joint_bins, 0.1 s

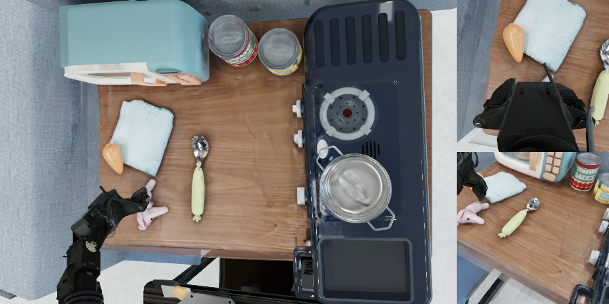R joints 32 -7 41 -10 34 24, 250 137 51, 35 8 -93, 25 -97 1, 49. Camera 366 -222 750, -3 26 -97, 7 -96 -26

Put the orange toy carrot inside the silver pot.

126 133 118 139 137 105 244
